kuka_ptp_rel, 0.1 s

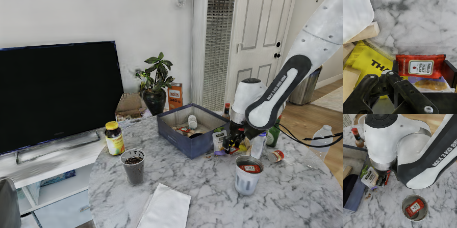R joints -18 39 8 -120 -18 165 13, 585 -84 38, 10 -2 -99, 16 99 0, 64. Camera 268 608 587, 65 -62 -45, -70 -71 -2

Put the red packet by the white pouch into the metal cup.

PTP_REL {A1 0.84, A2 -3.75, A3 0.13, A4 -3.09, A5 0.97, A6 -0.56, A7 2.74}
GRIP(24.9)
